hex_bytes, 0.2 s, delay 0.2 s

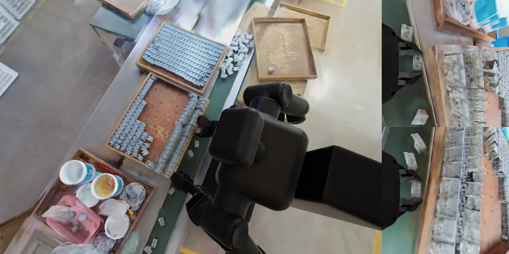R 45 1095 294, -61 78 12, 26 5 97, 46. L -81 1093 17, -53 77 36, 57 0 82, 45. Camera 1101, 0 96 28, 100 0 0

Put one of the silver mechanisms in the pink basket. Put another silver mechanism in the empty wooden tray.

825801723807806802FCC81080376B8007F67FFFFF
